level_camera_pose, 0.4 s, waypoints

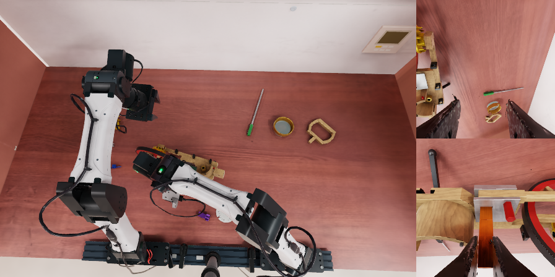R -81 811 224, 16 90 42, -95 3 30, 14. L -170 680 377, 30 92 26, 17 -32 93, 43. Camera 934, -1 93 38, 100 1 0
R480703306516590542405503530014 L457670344530592526517468593043

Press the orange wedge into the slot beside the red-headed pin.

R483708304520591537405509530000
